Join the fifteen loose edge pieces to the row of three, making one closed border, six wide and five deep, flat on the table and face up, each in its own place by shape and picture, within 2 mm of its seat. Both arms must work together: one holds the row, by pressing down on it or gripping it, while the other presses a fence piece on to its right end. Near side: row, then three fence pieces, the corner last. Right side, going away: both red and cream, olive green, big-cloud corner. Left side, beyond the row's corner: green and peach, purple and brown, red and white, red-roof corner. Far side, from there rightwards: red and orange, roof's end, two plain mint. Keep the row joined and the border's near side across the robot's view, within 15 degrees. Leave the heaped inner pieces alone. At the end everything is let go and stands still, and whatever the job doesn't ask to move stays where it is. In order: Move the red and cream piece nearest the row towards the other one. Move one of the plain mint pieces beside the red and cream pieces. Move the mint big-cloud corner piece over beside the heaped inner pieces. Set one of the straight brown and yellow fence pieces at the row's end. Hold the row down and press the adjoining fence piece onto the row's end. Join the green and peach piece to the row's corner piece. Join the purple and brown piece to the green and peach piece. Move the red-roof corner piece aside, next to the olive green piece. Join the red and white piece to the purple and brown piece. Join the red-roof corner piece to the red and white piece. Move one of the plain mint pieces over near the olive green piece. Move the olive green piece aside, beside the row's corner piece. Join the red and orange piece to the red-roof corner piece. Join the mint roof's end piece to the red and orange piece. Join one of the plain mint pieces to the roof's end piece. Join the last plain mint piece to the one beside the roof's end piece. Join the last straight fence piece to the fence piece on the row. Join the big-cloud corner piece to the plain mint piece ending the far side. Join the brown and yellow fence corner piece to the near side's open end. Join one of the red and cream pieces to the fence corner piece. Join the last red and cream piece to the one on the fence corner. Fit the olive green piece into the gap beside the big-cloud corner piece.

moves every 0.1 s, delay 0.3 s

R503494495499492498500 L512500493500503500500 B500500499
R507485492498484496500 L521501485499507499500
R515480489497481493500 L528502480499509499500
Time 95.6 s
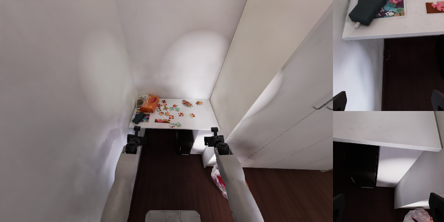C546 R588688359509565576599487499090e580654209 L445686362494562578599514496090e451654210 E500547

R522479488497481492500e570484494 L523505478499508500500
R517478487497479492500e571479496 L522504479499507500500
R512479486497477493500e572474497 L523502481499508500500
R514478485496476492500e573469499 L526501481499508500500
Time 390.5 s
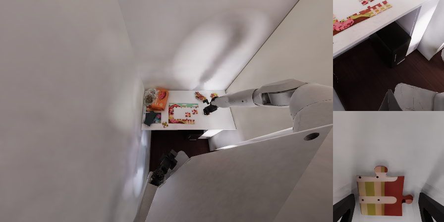C564 R598744360499600498589502545068e630599311 L510701264548562562579501439000e460634129 E462565

R499500500500500500492
R500499500500500500492
R500499500500500500492
R501500500500500500492
R501499500500500500492
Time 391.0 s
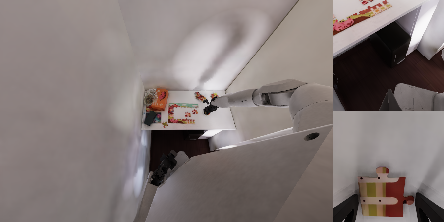C564 R598744360499600498589502545056e630599311 L510701264548562562579501439000e460634129 E462565

R501499500500500499495
R503494500500500500495
R505487501500500500506
R497480496500492500500
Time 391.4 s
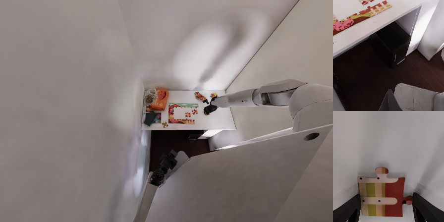C564 R598744360499600498589502545054e631599311 L510701264548562562579501439000e460634129 E462565

R493474495501485499500
R482478489500482500500
R471482487500482501500
R478489492500489501500
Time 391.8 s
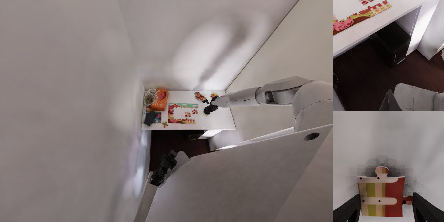C564 R596739358500600498584501555054e633595312 L510701264548562562579501439000e460634129 E462565

R477494487500489501500
R477496484500485499500
R481497487499490500500
R477497490500489501500
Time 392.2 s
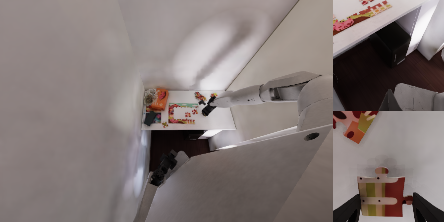C564 R587735354499600499571501570054e634591313 L510701264548562562579501439000e460634129 E462565

R473497487500484500500
R467498483500482501500
R468500483499483501500
R480499490499490501500
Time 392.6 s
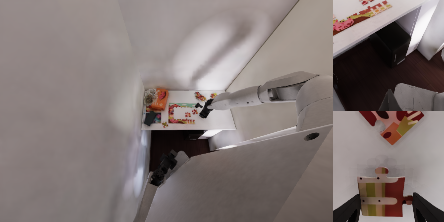C564 R581734348501600499555500583054e633592314 L510701264548562562579501439000e460634129 E462565

R486503494500489501500
R489508494501486500500
R492507496500490500500
R493506495499491501500
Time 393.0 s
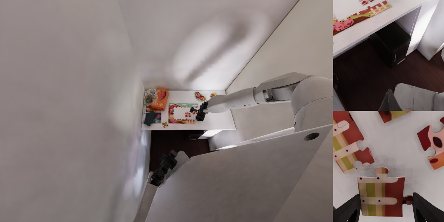C564 R571735342500600498537502593054e630594315 L510701264548562562579501439000e460634129 E462565

R498505497500490501500
R502505498501491500500
R502504498501493500500
R501504499500492500500
